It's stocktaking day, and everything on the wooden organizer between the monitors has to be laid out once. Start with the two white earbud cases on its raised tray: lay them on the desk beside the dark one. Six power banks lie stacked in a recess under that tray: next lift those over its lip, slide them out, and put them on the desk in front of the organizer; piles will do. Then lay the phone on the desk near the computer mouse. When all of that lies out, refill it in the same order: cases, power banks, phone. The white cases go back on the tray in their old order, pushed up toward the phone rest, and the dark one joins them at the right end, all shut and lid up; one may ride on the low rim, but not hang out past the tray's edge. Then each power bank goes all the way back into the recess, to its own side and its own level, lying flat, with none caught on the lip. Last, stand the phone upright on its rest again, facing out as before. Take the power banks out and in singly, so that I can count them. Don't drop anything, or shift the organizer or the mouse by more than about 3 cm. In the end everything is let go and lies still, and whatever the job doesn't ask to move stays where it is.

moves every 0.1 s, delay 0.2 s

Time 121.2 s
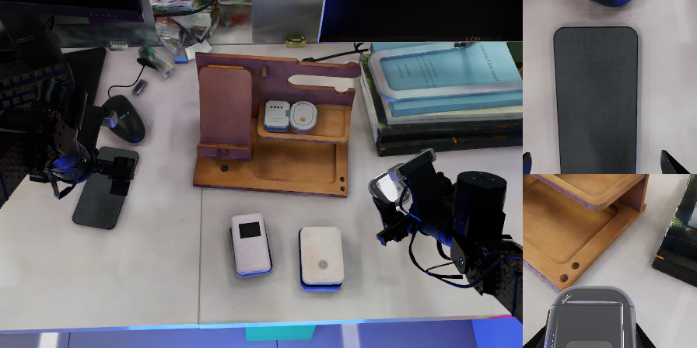C561 R556694355457557570585500552055 L436698358504597525598500482087

R481482542498530501490
R481485543499533501490
R484490541499532501490
R486494537499530501490
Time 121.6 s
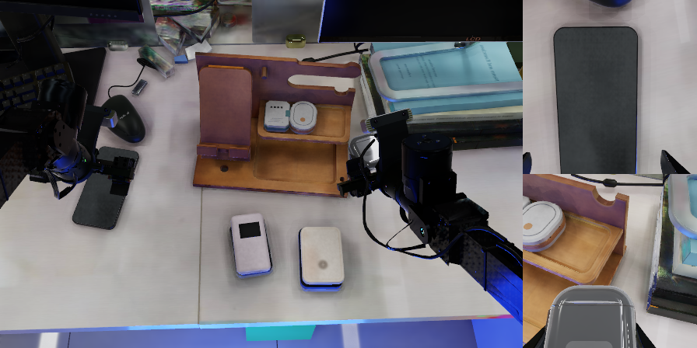C561 R546685371480557580597501524055 L436698358504597525598500482087

R494502530499523500490
R498507524500517499490
R503513519500510499490
R505516517501506499490
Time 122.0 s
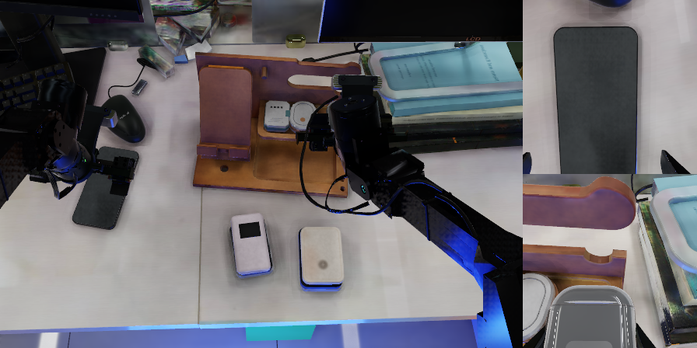C561 R540685383502558581600502497055 L436698358504597525598500482087

R504514512501503500490
R504510508502503500490
R503502505503502500490
R502500503502502500490
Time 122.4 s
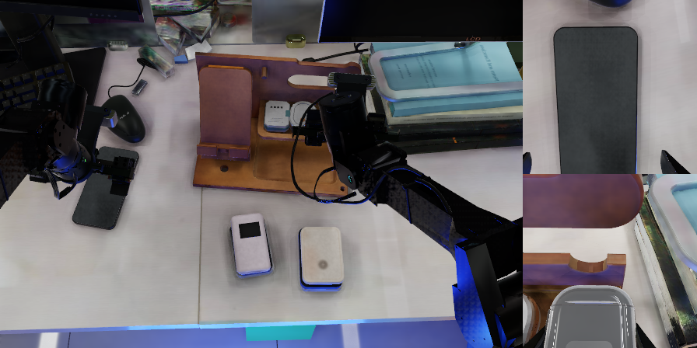C561 R540691387505559580600501494055 L436698358504597525598500482087

R502500501501502499514
R503500501501502499509
R503500501501502499506
R502500501
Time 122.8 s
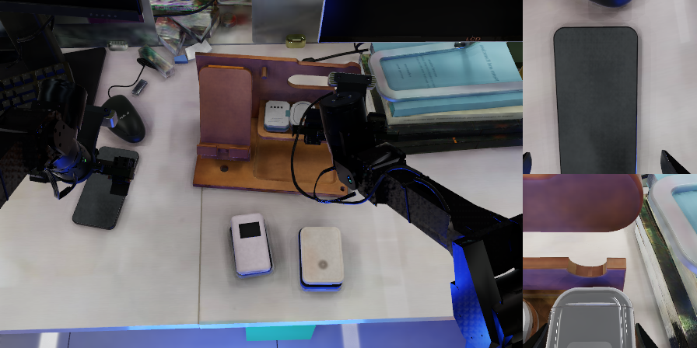C561 R540691388504558581600502494064 L436698358504597525598500482087

R503501500
hold
R499501500500500500500
R498503499499499500500
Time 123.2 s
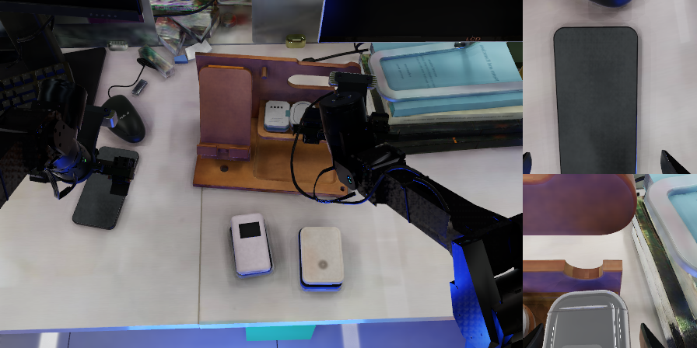C561 R541691388506558582600501492064 L436698358504597525598500482087

R498502499
R498502499
R498502499
R499501499
hold
R499501499
R499501499
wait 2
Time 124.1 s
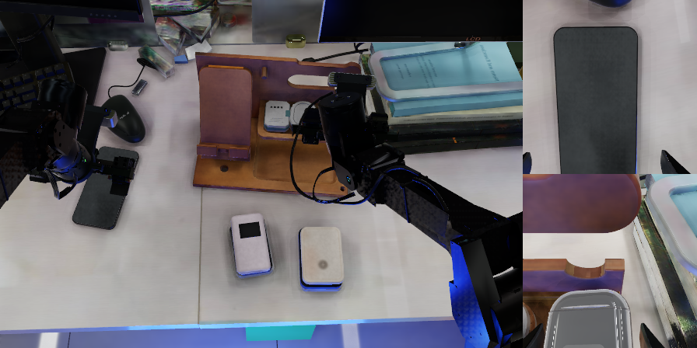C561 R540691388505558581600501493064 L436698358504597525598500482087

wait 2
R500496499501499512500
R501491499502499524500
R502485501505500531507
R500481502506500533507
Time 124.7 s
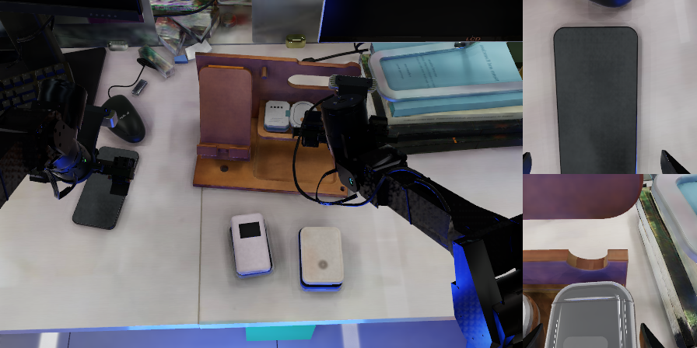C561 R540692387497560580599513494064 L436698358504597525598500482087

R496486502504500524508
R495490502503500515505
R492494502502500507500
R492496502502501502500
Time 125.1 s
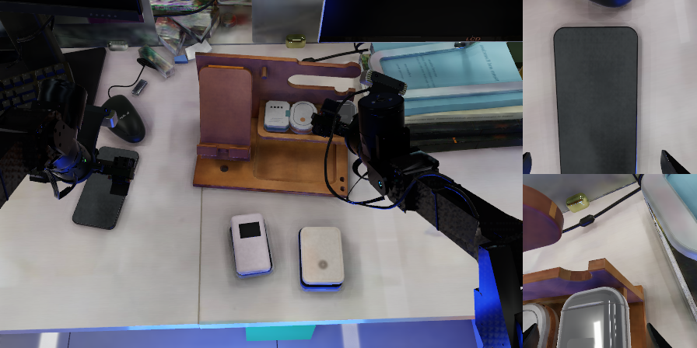C561 R541688387480553582590543494074 L436698358504597525598500482087

R490496503
R490496504
R491496504
R490496504
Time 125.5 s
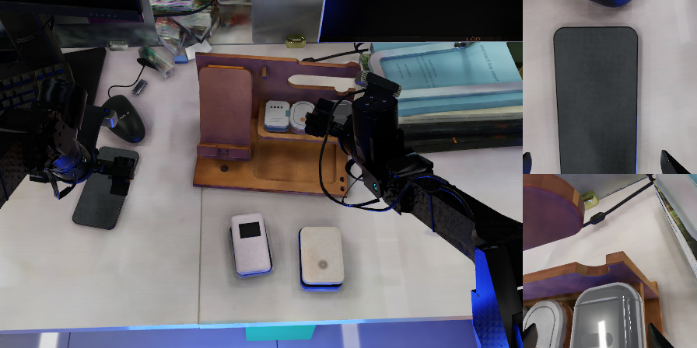C561 R537688387479553582590544494074 L436698358504597525598500482087

R494497503
R496497502
R496497502
R497497502
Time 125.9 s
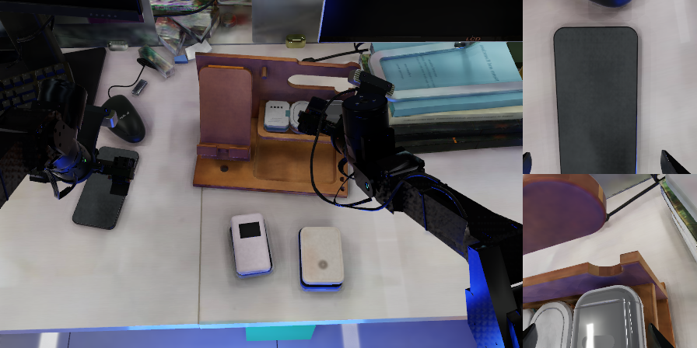C561 R536688387481553583590544493074 L436698358504597525598500482087

R497497502
R496497502
R497497502
R497498501
R498498501
R498498501
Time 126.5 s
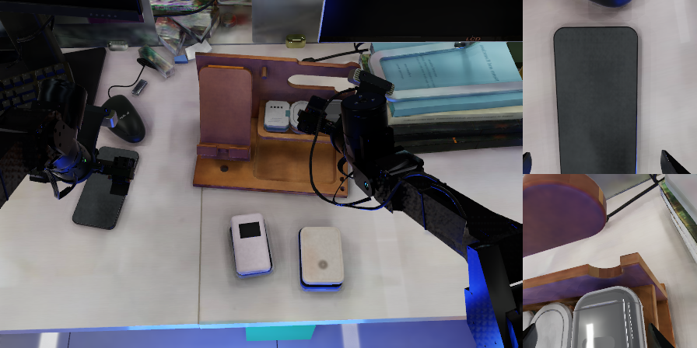C561 R536688387481552583590544493075 L436698358504597525598500482087

R498498501
R498498501
R498498500
R499498500
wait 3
R504492498
R508483496
R509477490
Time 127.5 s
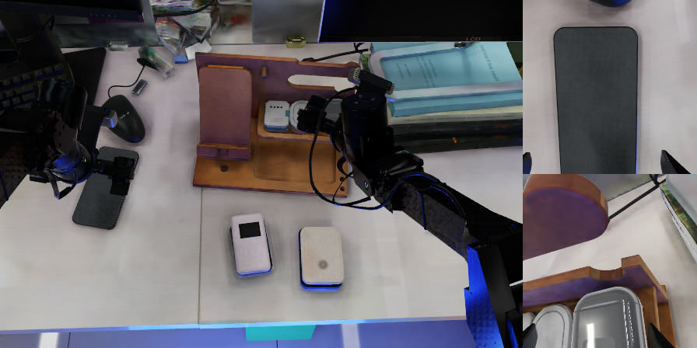C561 R536687388481552583590544493075 L436698358504597525598500482087

R509478486499500499500
R506494478498501495495
R501509472498501491495
R492519462498501488500
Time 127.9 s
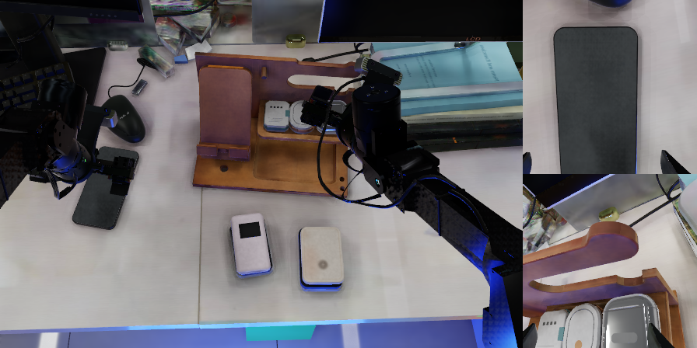C561 R535677383476548584588547498073 L436698358504597525598500482087

R489519456500501487500
R486517452501500487500
R486517452502500487500
R485517453502501488500
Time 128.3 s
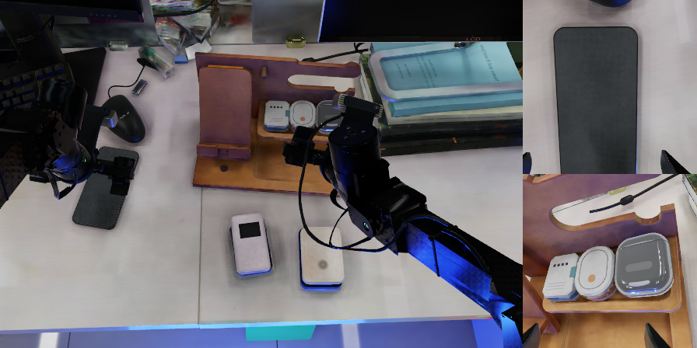C561 R526683366477551583593536503071 L436698358504597525598500482087

R485517453502501488500
R486517453502502488500
R487517454502502487500
R488517454502502487500
